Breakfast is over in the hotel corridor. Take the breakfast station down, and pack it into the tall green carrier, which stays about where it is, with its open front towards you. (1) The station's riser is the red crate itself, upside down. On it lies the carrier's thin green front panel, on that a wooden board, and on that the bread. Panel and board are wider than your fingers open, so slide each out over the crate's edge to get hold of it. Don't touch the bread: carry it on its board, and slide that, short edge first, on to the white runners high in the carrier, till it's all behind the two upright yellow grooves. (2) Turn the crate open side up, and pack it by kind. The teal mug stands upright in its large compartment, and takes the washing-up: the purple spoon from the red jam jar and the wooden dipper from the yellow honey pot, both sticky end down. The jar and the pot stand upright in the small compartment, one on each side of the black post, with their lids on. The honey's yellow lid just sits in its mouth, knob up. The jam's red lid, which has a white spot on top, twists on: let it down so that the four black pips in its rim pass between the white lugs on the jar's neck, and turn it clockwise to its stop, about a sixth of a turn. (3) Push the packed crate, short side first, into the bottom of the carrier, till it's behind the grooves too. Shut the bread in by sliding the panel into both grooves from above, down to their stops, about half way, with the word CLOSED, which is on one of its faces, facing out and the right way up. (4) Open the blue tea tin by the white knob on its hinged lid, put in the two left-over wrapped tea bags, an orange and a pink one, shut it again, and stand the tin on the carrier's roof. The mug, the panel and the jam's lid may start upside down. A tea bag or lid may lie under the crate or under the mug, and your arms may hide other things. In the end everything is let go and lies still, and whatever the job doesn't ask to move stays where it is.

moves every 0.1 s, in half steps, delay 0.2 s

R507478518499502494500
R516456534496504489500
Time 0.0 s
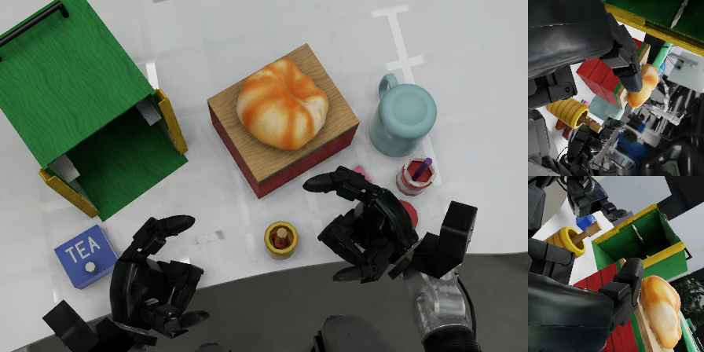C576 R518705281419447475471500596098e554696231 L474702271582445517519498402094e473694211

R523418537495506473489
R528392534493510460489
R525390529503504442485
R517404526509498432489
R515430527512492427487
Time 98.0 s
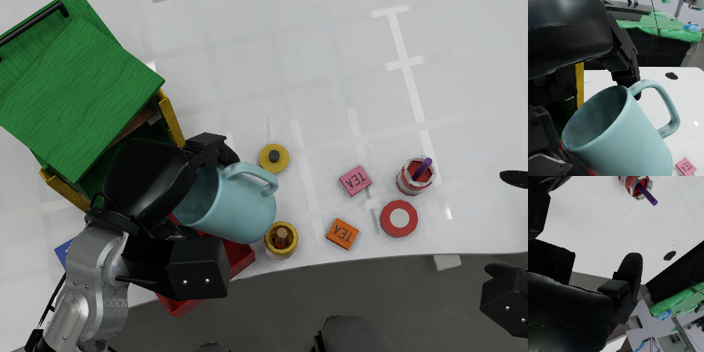C576 R564692280442573536513465593088e576682207 L482682287545589501454525415075e443673228

R497504495 L413518498517498581490
R497502495 L431518499514496568490
R496500497 L448514504512494555490
L466502510510494532490
Re492506500 L471492513509492516490e496486501
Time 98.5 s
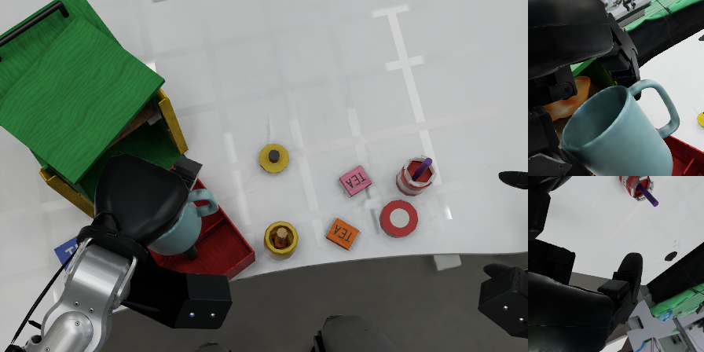C576 R564692280442574536513465593088e576682207 L470689284492599509440503420075e438665225

Re492506500 L477486512509490506490
L479484512508490501490
L481484513508492501490
L481484513508492501490
L482486511506492501490
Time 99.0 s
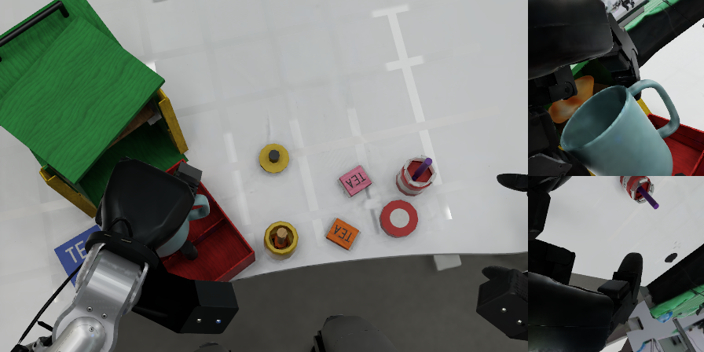C576 R563692279443574535512466593088e575682206 L468691284482598511440498420075e437664225

L488492508504494501490
L493496505
L498498502
hold
hold
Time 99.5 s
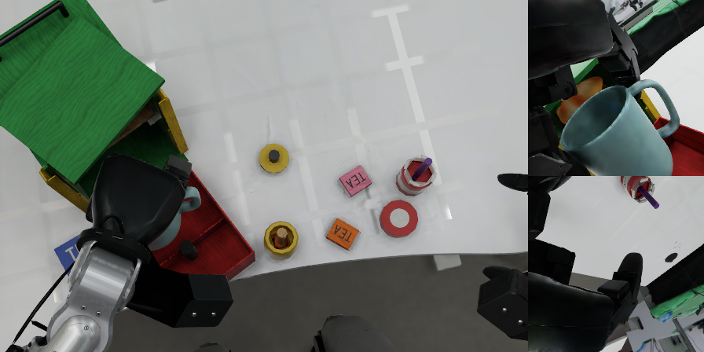C576 R564692280443574535512466593088e575682206 L466689285482598512443500418075e437664225

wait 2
L500514500500504500490
L502530500502508500490
L500550500500508500490
L500562498
L500562498
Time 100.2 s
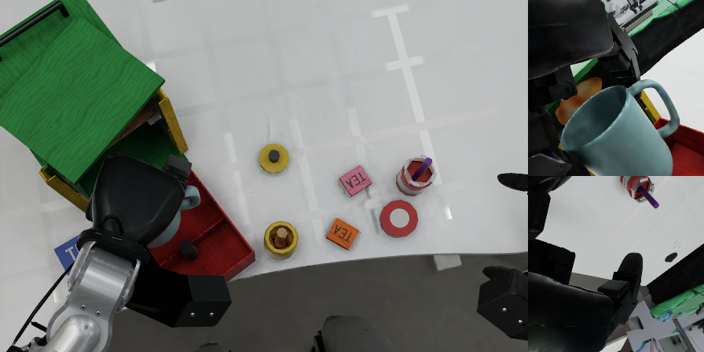C576 R564692280443574535512465593088e575682206 L466691285482597514441501419075e437665225

L501558496
L501548496
L501540496
L503534496
L503530494
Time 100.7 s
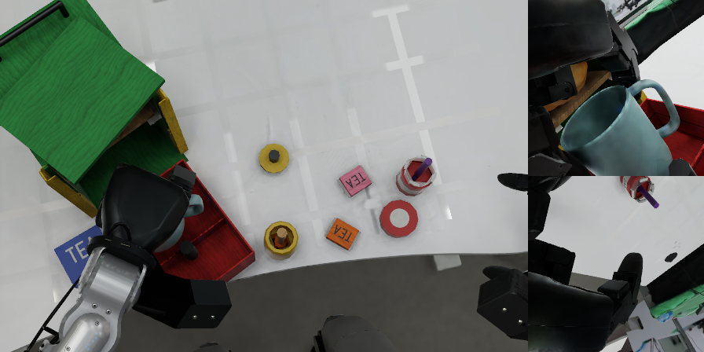C576 R564692280443574535512465593088e575682206 L466702286482597515441501420075e439669224

L503526494
L503520494
L503520494
L503522494
L503524494
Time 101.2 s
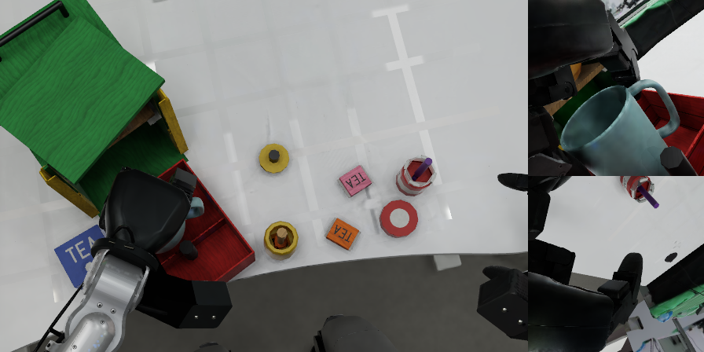C576 R564692280443574535512465593088e575682206 L466706286481597515441501420075e440671224

L505518495498500500522
L505512495498500500522
L505508495498500500519
L503508493498502500512
L505508493496502497509
